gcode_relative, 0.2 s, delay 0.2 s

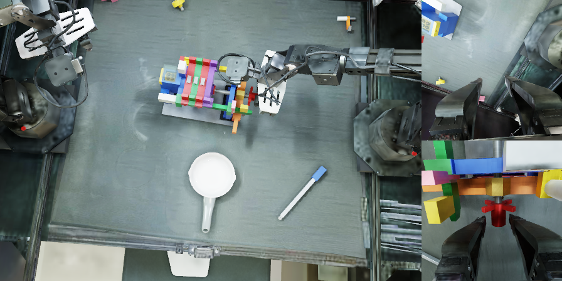R 67 -112 95, -3 22 -97, 99 -9 -5, 33. L 84 291 262, 5 -11 -99, -43 89 -12, 31. Camera -272 -11 1031, 23 1 -97, 7 -100 0

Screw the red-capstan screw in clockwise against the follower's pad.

T1 G91 G1 X-0.7 Y-0.5 Z-0.6 A0.0 B0.0 C0.0 S33.0
T2 G91 G1 X0.0 Y0.0 Z0.0 A0.0 B0.0 C0.0 S31.5
